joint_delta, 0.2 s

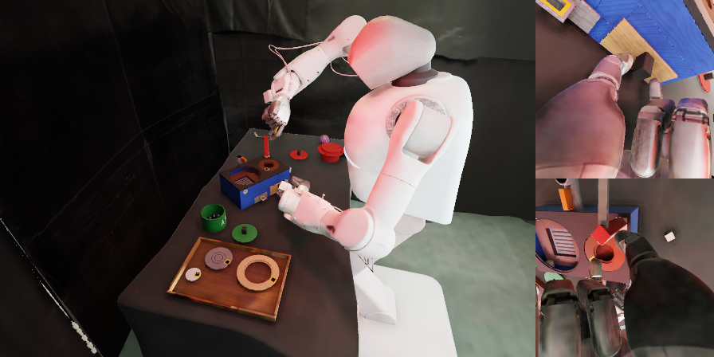R joints 131 -29 -62 86 -131 -46 24, 494 -126 200, 48 12 -87, 19 -98 -3, 33, tips -46 -74 198, -44 -115 198, -24 -78 95, -3 -79 90, 15 -86 80. L joints 27 -37 32 89 94 -38 -18, 398 0 35, 81 -56 -17, -56 -83 1, 34, tips -48 74 196, -47 117 196, -26 77 97, -6 78 92, 12 85 81. Camera 159 968 784, 24 -78 -58, -95 -30 0

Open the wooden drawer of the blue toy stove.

R500500500500500500500502t500500500i500500500r500500500 L507502493493500503497502t500500500i500500500r500500500
